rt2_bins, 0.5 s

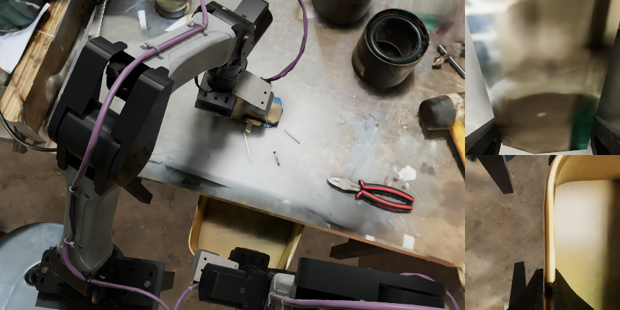R 47 4 -71, 21 32 -93, 98 -13 17, 4. L 368 71 14, 3 8 -100, -99 16 -2, 64. Camera 33 2 785, 27 4 -96, 13 -99 0

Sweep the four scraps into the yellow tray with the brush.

0 128 128 128 128 128 128 255 94 134 128 127 128 129 188
